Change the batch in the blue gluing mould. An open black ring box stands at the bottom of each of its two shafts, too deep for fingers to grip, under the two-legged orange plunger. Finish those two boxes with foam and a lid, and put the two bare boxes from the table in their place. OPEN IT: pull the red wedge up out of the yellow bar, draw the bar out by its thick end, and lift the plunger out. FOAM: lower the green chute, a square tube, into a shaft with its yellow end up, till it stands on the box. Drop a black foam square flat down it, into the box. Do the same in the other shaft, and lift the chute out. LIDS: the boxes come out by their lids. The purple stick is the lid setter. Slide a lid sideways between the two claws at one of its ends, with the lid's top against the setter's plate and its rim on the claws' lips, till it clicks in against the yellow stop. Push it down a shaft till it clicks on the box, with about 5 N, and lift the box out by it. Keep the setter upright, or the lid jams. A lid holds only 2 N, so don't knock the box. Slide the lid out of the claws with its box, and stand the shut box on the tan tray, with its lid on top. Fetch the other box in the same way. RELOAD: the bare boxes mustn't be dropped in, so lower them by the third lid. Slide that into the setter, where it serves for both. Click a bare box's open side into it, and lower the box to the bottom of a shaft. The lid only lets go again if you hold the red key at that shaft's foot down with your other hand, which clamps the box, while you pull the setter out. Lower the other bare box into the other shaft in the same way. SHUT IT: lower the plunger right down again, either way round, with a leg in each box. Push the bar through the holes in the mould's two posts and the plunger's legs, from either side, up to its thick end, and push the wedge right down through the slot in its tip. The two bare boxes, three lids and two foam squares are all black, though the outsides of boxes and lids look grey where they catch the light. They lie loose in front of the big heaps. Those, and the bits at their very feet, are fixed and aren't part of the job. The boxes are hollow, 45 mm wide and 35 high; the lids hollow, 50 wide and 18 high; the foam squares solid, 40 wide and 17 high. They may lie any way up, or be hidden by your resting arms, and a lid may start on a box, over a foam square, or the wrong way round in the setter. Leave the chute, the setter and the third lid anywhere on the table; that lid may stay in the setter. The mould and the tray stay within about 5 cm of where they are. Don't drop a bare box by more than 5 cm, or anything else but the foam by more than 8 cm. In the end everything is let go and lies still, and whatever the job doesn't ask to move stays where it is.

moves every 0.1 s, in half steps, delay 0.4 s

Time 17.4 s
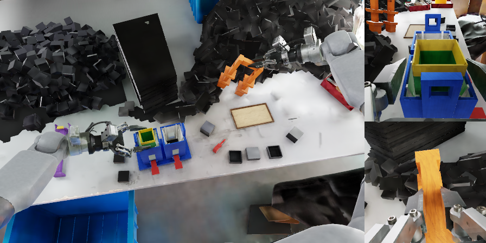C560 R563686424421556525529499596020e627632315 L470694345593525526526502404071e398624253

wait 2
R514476495 L472480490
R529454493500502500490 L441458480499500504500
R570458492498514493490 L422480473498502516500
R602480490493522486490 L429516462497508528500
R631498483491528481490 L432562446493514542496
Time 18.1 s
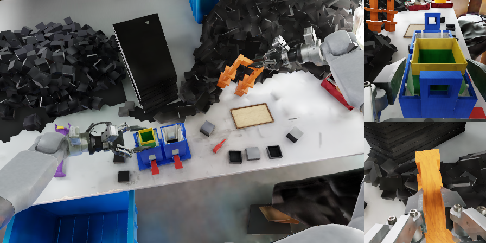C560 R563685424421556525529499596020e628631314 L470694344593525525526501403071e398623252

R639502484489532478490 L425584439492516552500
R644508481489534478490 L428592437490516553493
R640512482491532481490 L430590436490514553495e497470487
R614512483492526483490 L442576445492512544495e499478489
R590510487493520486490 L459558454493512533500
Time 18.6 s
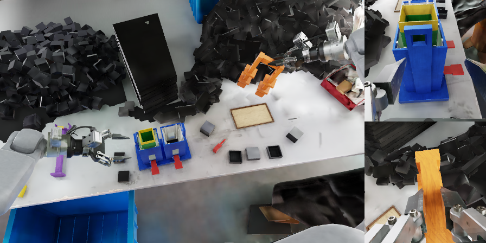C560 R581680422430563532542501591020e638626306 L454696336588543519520503402071e395616247

R543504493498510493490e507506488 L478532473495506517500
R515500500e501510496 L496508491
hold
hold
hold
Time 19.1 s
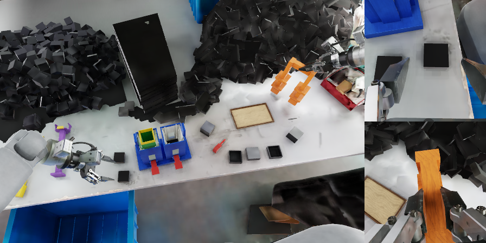C560 R614684418451577542565500576020e648622295 L437718321562578504506501400064e395609245

hold
hold
hold
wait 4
R498518499 L515530500
R498534501498498499490 L529560500
